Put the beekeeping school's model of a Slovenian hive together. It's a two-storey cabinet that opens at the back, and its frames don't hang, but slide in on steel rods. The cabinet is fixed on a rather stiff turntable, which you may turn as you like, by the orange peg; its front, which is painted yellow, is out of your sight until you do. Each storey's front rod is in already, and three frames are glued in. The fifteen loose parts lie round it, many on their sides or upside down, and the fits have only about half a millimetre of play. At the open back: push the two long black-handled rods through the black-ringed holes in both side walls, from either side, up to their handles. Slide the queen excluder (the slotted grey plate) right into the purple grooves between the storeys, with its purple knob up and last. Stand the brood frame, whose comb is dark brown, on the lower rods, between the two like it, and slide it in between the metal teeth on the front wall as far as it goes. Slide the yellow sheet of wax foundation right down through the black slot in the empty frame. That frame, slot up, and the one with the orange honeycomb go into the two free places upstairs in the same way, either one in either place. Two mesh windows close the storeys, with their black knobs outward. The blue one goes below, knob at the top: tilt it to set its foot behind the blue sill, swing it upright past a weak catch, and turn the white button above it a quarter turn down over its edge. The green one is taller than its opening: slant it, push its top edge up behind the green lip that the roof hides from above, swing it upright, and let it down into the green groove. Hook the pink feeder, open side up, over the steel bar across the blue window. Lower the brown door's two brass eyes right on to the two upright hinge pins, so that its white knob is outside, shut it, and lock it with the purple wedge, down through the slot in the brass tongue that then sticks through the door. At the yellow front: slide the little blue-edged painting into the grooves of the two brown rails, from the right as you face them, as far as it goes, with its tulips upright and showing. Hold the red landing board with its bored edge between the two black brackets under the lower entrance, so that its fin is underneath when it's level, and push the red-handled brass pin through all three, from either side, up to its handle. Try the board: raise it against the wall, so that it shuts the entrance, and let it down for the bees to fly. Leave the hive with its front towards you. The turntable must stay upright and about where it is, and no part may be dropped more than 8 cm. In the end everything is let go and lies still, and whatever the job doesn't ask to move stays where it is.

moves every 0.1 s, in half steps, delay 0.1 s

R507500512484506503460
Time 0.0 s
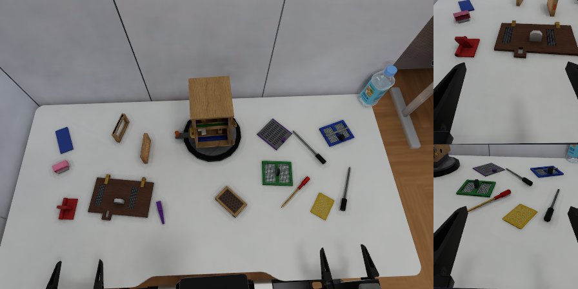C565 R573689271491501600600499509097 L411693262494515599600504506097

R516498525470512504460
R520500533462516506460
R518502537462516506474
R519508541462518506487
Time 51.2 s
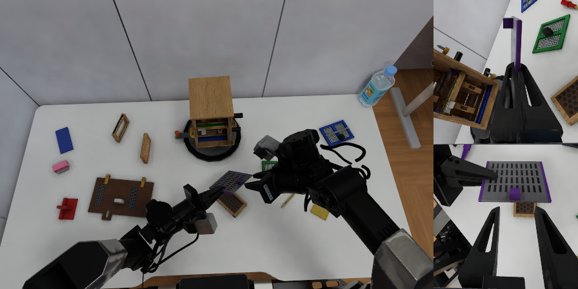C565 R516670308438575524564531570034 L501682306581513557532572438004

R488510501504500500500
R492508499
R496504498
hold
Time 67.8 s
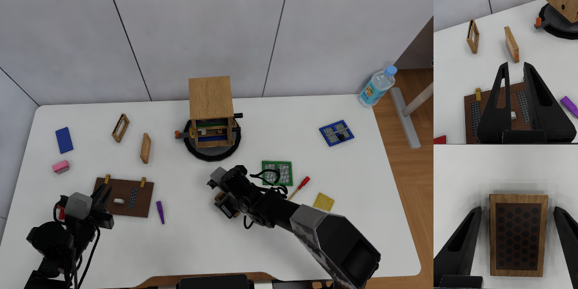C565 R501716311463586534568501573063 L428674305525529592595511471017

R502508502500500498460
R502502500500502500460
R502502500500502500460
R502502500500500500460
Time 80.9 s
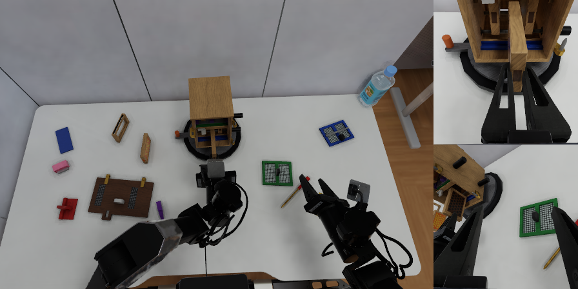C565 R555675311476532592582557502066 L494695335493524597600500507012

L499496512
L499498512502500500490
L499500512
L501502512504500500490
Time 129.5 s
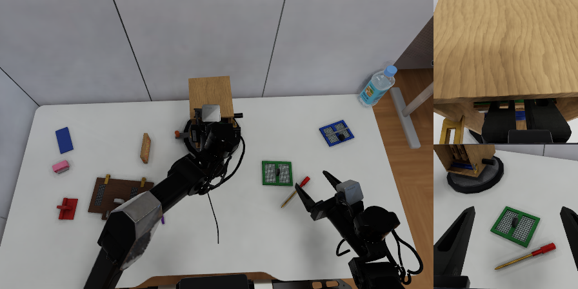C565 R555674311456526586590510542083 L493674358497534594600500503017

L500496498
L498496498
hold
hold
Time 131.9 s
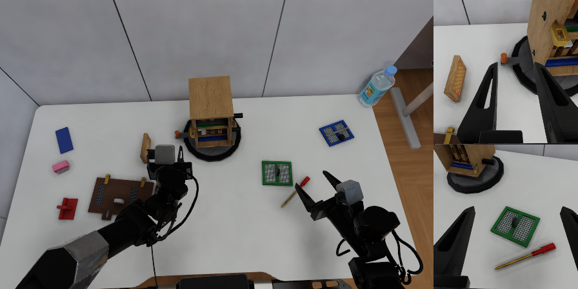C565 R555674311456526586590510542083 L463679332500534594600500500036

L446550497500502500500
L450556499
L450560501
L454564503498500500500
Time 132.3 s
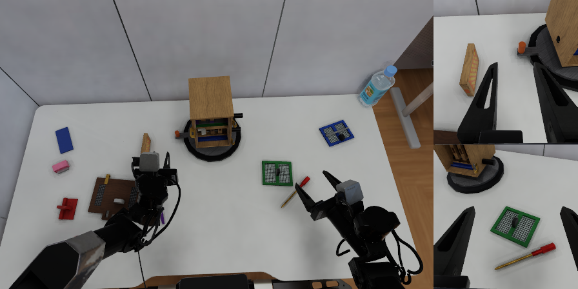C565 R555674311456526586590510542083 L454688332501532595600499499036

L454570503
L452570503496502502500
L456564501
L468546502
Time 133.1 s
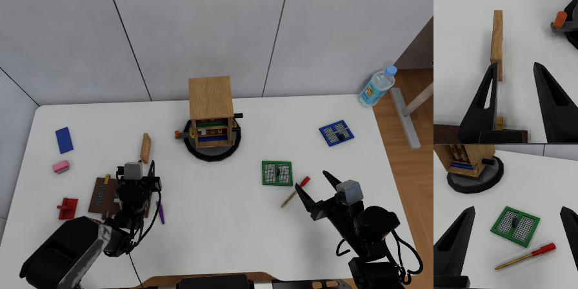C565 R555674311456526586590510542083 L442704332502533594600499498036

L486526501
L488522501
L490520499
L490520499
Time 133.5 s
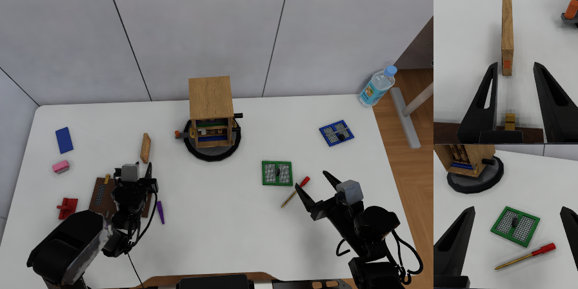C565 R555674311456526586590510542083 L440707333503533594600500497036

L490518501
L492516501
L494512500
L498508500
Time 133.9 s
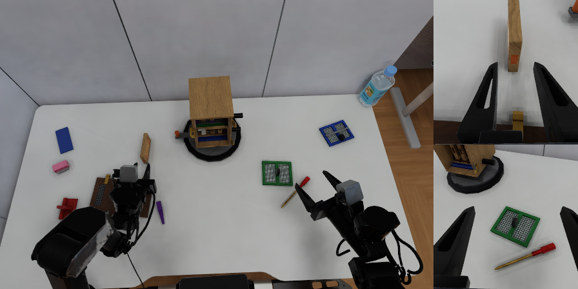C565 R555674311456526586590510542083 L438709333502534594600500497036

L500504500
hold
hold
L503514520500502500492
L504524536502502498492
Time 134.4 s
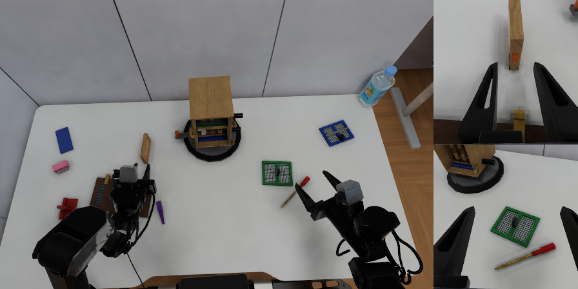C565 R555674311456526586590510542083 L439711334504533594600500496030

L502524530
L501524522
L503520522
L501512518
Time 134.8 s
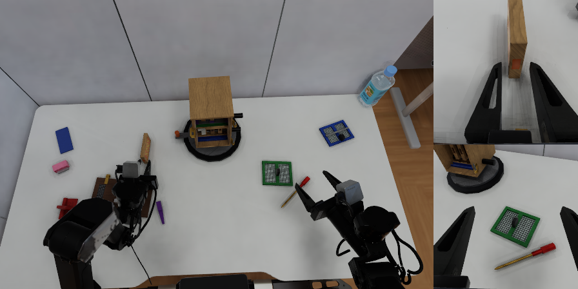C565 R555674311456526586590510542083 L439714338504533594600499496028

L499508508498500502472
L500502504500500500472
L502498502500500500487
L502500502500500500489
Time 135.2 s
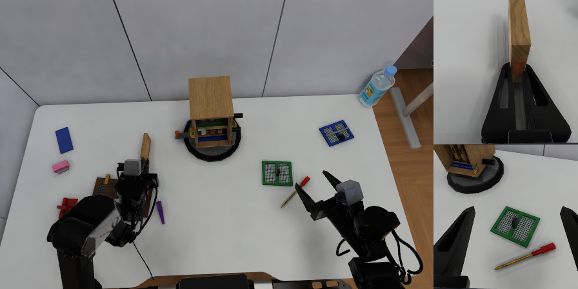C565 R555674311456526586590510542083 L439715339503534594600500496012

L502498502502500500489
L500498502500500500489
L502490500500502500490
L502480498502500498490
L500470494
L501460492500500500490
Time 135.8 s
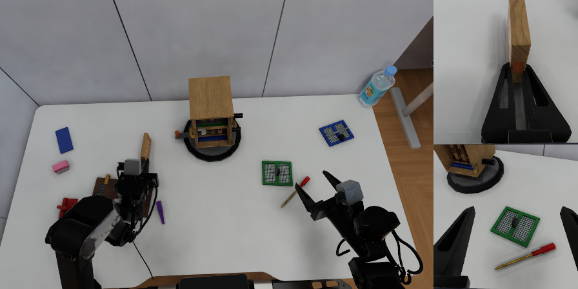C565 R555674311456526586590510542083 L439714339504535594600500496012

L500466496
L502474500
L502488500
L502496500
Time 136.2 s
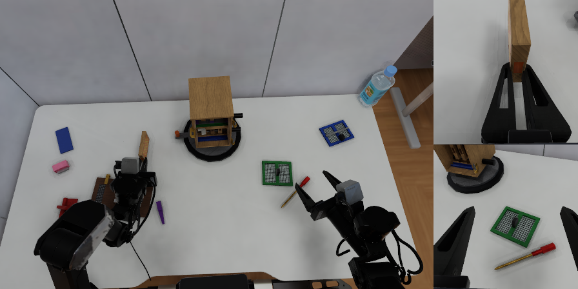C565 R555674311456526586590510542083 L439710339504535594600500496012

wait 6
L511464487
L522428473500498500490
L541394461504498496490
L549382455506498496490
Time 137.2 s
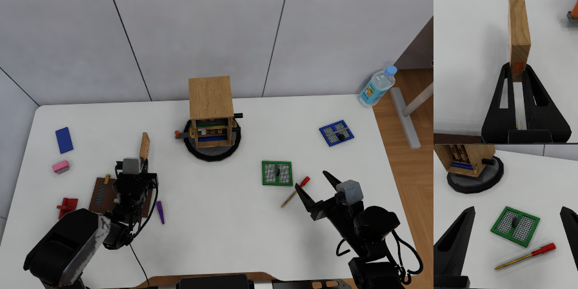C565 R555674311456526586590510542083 L442702334500538592600501499012

L554386447504500496490
L554388447504500496490
L552390447
L554392447504500496490
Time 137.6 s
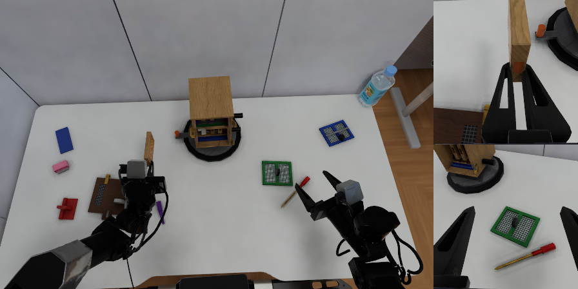C565 R555674311456526586590510542083 L452682323498538592600501502012

L561402450502498496490
L573414455500500498490
L580446471
L583474489498502500490
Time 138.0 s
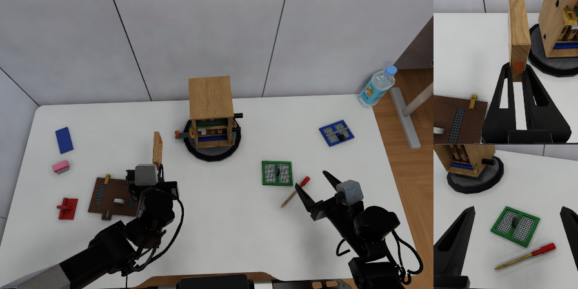C565 R555674311456526586590510542083 L465666315497537593600498504012

L580498497
L580518509496500506490
L579530517
L577540521496500504490
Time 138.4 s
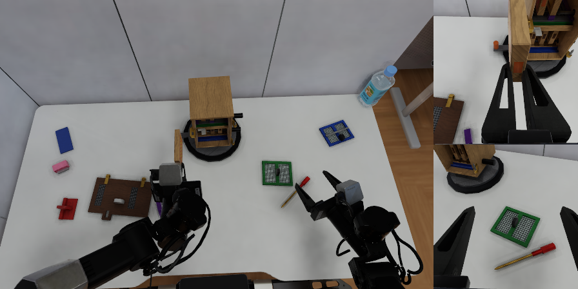C565 R555674311456526586590510542083 L477665316496537593600498505012

L577544521496500504490
L575544523496498506490
L573546525498500506490
L566546526
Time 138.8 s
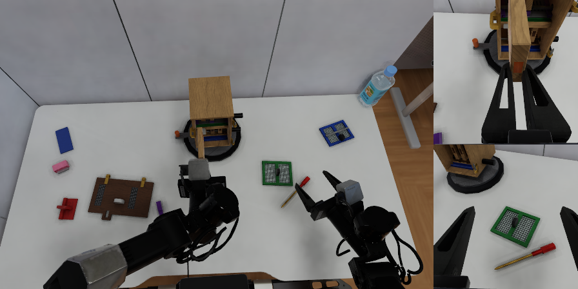C565 R555674311456526586590510542083 L492671321495538592600498506012

L554542526498500504490
L543534523
L533530518
L525524514
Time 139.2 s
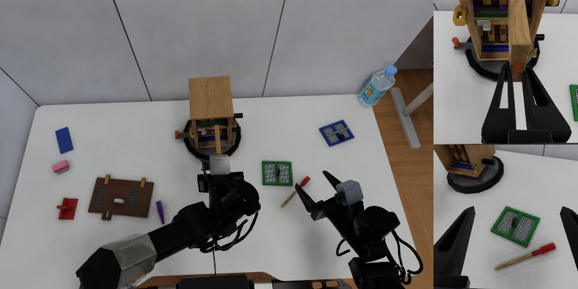C565 R555674311456526586590510542083 L499675324495539592600498506012

L513516515
L505512516
L501508518
L497508520498498502490
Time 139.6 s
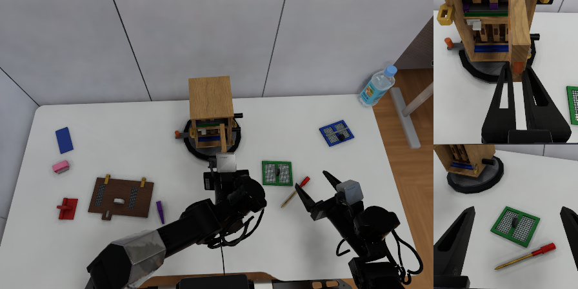C565 R555674311456526586590510542083 L501676326495539592600499506012

L497508520
L497510520
L499510516
L499508510
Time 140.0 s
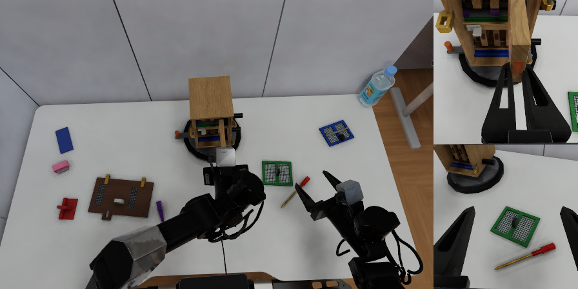C565 R555674311456526586590510542083 L500676329494539592600499507012

L500508506
L498508504
L498508504
L498506504
L500506502
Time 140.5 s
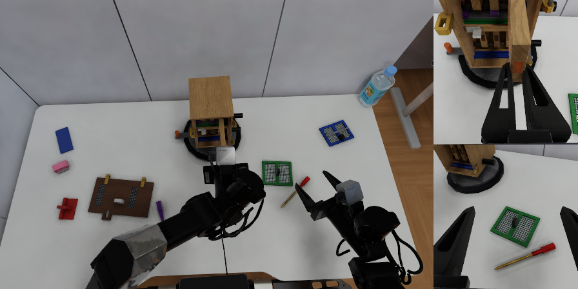C565 R555674311456526586590510542083 L500676330494539592600499507012

L500506502
hold
hold
hold
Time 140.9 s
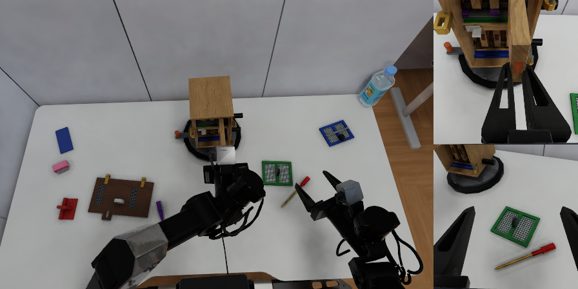C565 R555674311456526586590510542083 L500677330494539592600500507012

hold
L500500506
L499500512498500502490
L499502510
L499500512
L501500512
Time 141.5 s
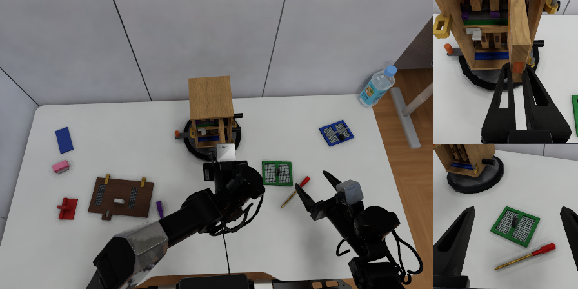C565 R555674311456526586590510542083 L500677332494540591600501506012

L499500512
L499498510
L499496508
L499494510
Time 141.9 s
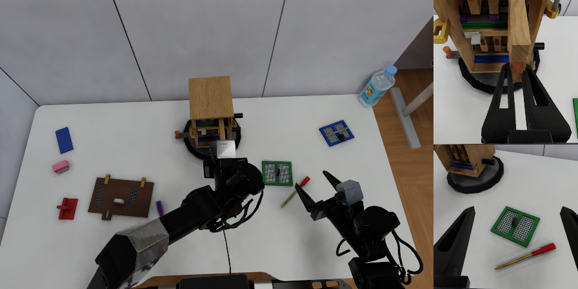C565 R555674311456526586590510542083 L500677334494540591600501506012

L499494510
L499500512
L499506512
L497506512502500502490
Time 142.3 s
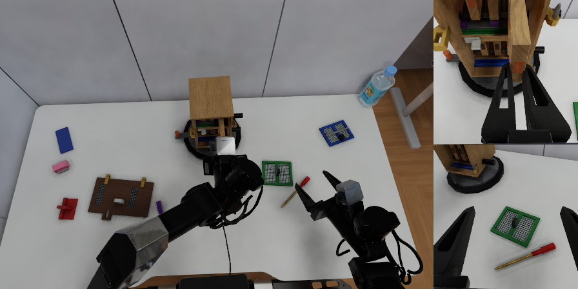C565 R555674311456526586590510542083 L500677336494540591600501506012

L497504512
L499504512504498500490
L499504514506498500490
L499508514
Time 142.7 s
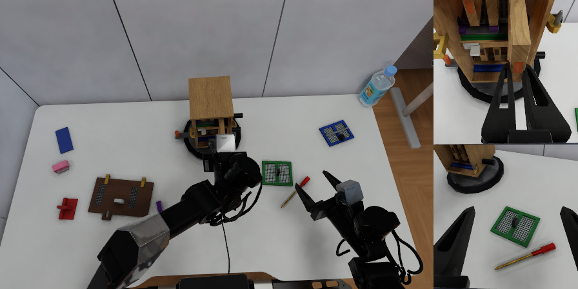C565 R555674311456526586590510542083 L500677338494538592600501506012

L495508514504500500490
L497502514
L497498514
L497498516502498498490
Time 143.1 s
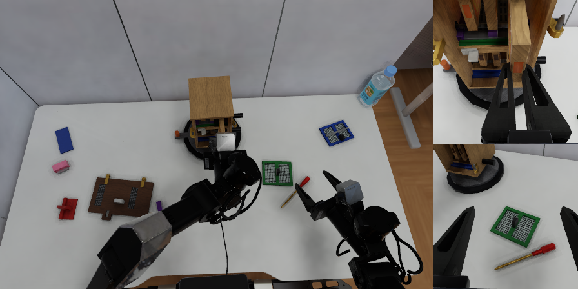C565 R555674311456526586590510542083 L500678341494536593600501506012

L497500516
L499500514
L499500512
L499500514
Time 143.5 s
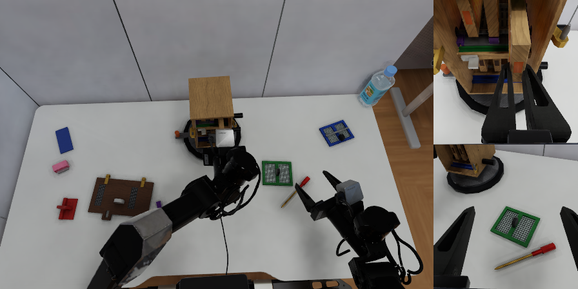C565 R555674311456526586590510542083 L499678343493535593600501507012

L499500514
L499500512
L499500514
L501500514
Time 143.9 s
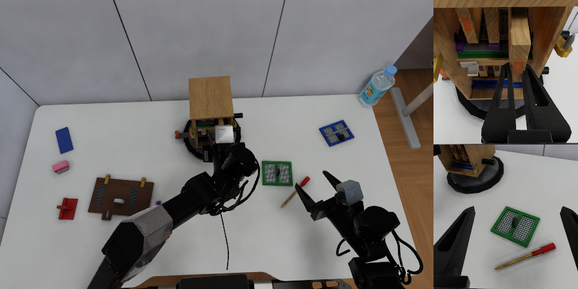C565 R555674311456526586590510542083 L499678346493535593600501507012

L499500512
L499500512
L499500514
L499500514
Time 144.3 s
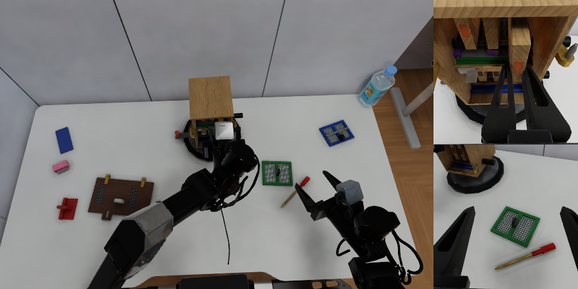C565 R555674311456526586590510542083 L499678348494535593600500507012

L499500514
L499500514
L499500512
L499500512
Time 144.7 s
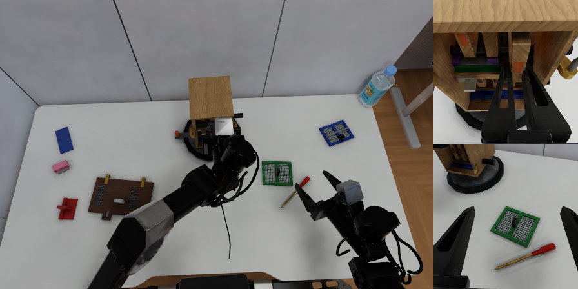C565 R555674311456526586590510542083 L499678351493535593600500507012

L499500514
L499500512
L499502512
L501500512
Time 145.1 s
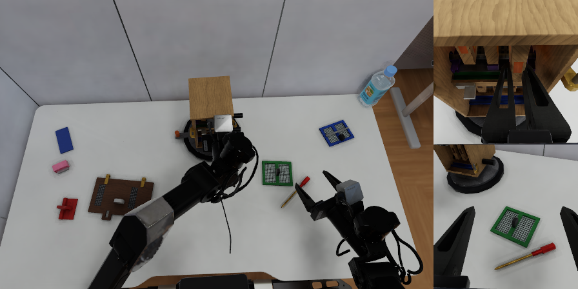C565 R555674311456526586590510542083 L499678353493535593600500507012

L499500514
L499502516
L499502516
L499502514
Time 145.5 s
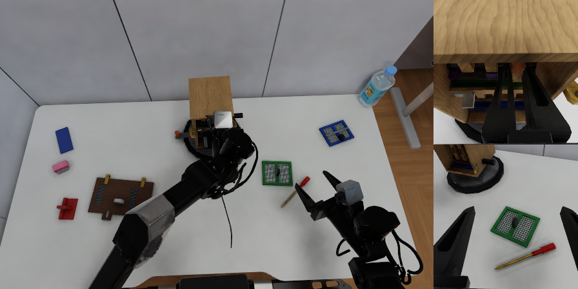C565 R555674311456526586590510542083 L499678355493535593600500507012

L499502512
L499502510
L499502510
L499502510
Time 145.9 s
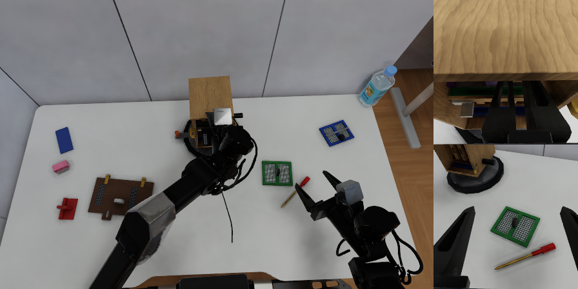C565 R555674311456526586590510542083 L498678357493535593600500507012

L500502506
hold
L500502504
L500502504
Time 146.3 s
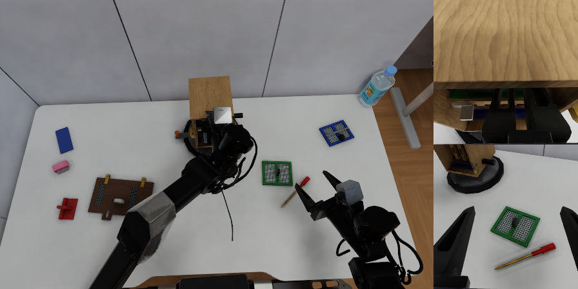C565 R555674311456526586590510542083 L498678358493535593600501507012

L500502504
L500502504
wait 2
L502498498500502500514
L505494492500502500507
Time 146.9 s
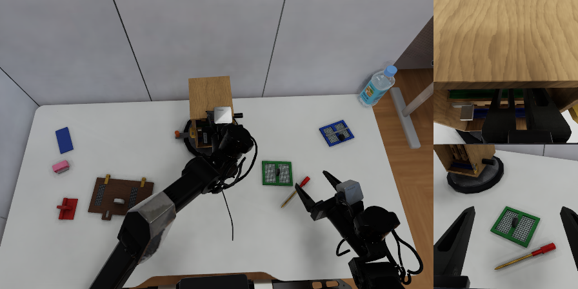C565 R555674311456526586590510542083 L498678358493535593600501507017

L502494494
L504498496
L504498496
L502498496
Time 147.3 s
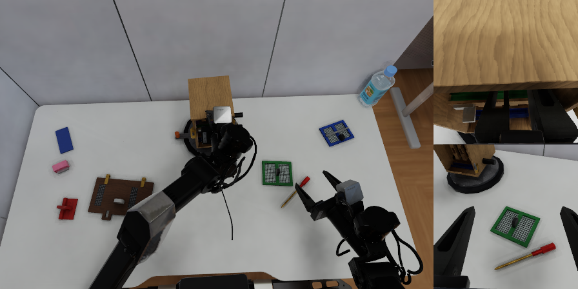C565 R555674311456526586590510542083 L498678358493535593600501507019

L502498496
L502496496
L502494496
L502496498
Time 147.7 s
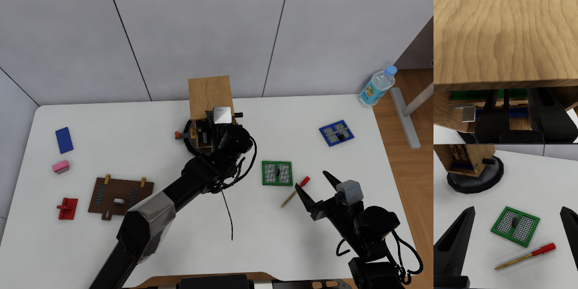C565 R555674311456526586590510542083 L498678358493535593600501507019

hold
hold
hold
R509506511495510512460 L504490476
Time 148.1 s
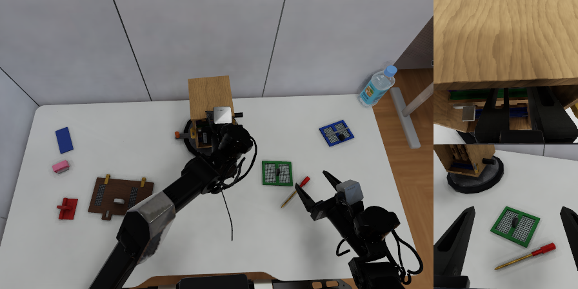C565 R555674311457525587590512541076 L498678357494535593600501506019

R517512519488520523460 L507480452500498498500
R521518523486522527463 L498468434
R519520521486522527482 L485462429502502500500
R517518519488520523493 L456462441500502502500
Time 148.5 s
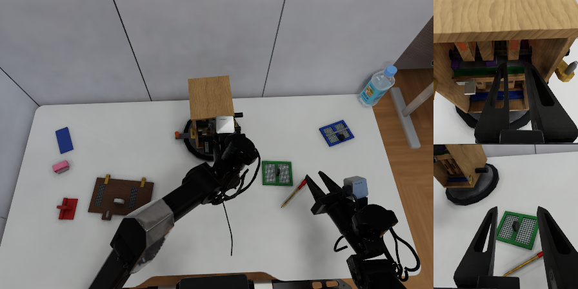C565 R559676315465525590591530527033 L499676347494536593600502506019

R511514515489516517500 L437460454500502502500
R511512513491514515500 L428462461500500502500
R505508508493508512500 L445470476
R507506510495508512500 L445472476502500500500
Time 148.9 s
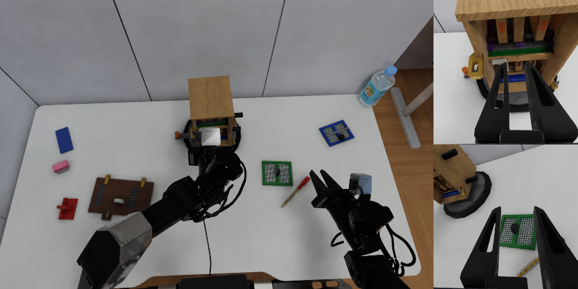C565 R561678317471527592589542516032 L489671339494537593600504505019

R511504515493512516500 L440476470500502502500
R513506517493516518500 L426478463498502504500
R509502513495510510500 L447472477
R509506511495508510500 L446474474502500500500
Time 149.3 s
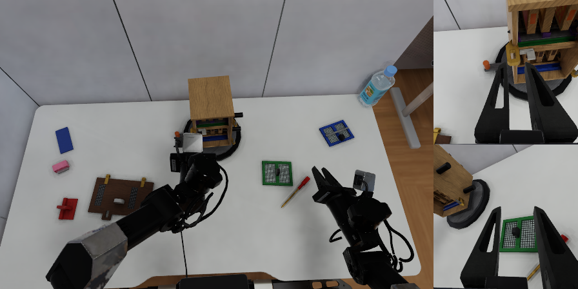C565 R563679319476529593585551506032 L478668333495538592600507503019

R513506513493514516500 L440482470500502502500
R515512517491516517500 L428488463498502504500
R507506512493510510500 L448480475
R509508511493510510500 L446484474502500500500
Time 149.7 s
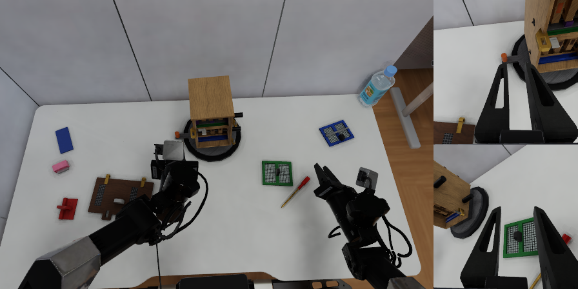C565 R565681322481531593580560496032 L468667328496539592600509500019

R513506513493514516500 L438492470500500502500
R515510515491516517500 L426498463498500504500
R509508511493510512500 L448490475
R511506511495510510500 L448492473500500500500
